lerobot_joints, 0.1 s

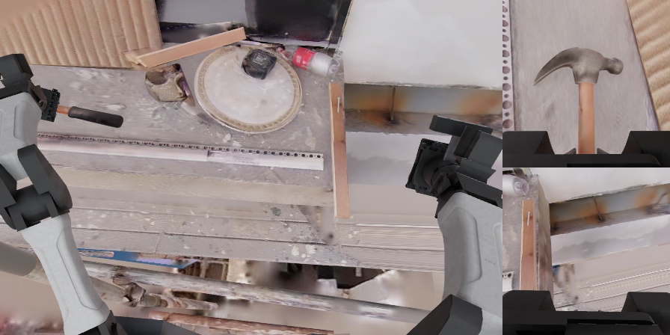R joints -21 89 65 -23 -8 -8, 377 -356 133, 68 -12 -72, -18 -98 0, 26. L joints 30 153 136 -33 -11 -55, 565 541 21, 46 47 -75, 88 -14 45, 25. Camera 24 -22 813, 46 2 -89, 8 -100 1
{"right_j1.pos": -21.3, "right_j2.pos": 89.0, "right_j3.pos": 65.4, "right_j4.pos": -23.2, "right_j5.pos": -7.7, "right_j6.pos": -8.0, "right_grip.pos": 35, "left_j1.pos": 29.5, "left_j2.pos": 152.6, "left_j3.pos": 135.7, "left_j4.pos": -32.9, "left_j5.pos": -10.8, "left_j6.pos": -55.2, "left_grip.pos": 34}

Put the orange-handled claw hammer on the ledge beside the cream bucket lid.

{"right_j1.pos": -21.3, "right_j2.pos": 89.0, "right_j3.pos": 65.4, "right_j4.pos": -23.2, "right_j5.pos": -7.7, "right_j6.pos": -8.0, "right_grip.pos": 35, "left_j1.pos": 29.7, "left_j2.pos": 151.6, "left_j3.pos": 135.6, "left_j4.pos": -34.3, "left_j5.pos": -10.2, "left_j6.pos": -55.6, "left_grip.pos": 0}
